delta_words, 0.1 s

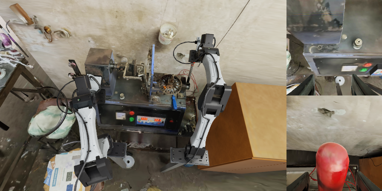R 337 748 684, 5 79 61, 100 0 -8, 54. L -215 727 407, 4 79 61, 100 0 -6, 43. Camera 1266, 2 88 48, 100 -2 0

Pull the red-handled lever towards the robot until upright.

R down 2 away 5 tipaway 0 open 1 L right 2 up 7 away 1 tipaway 1 cw 1
